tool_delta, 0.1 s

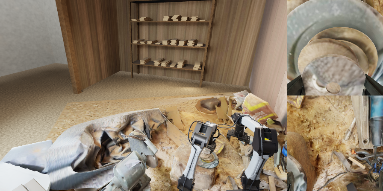R 698 815 950, 19 97 17, 82 -6 -56, 97. L 495 918 973, 7 99 10, 76 1 -65, 66. Camera 998, 0 41 91, 100 0 0

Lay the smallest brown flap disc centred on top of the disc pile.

R500500500500500500501 L495496524500498504493
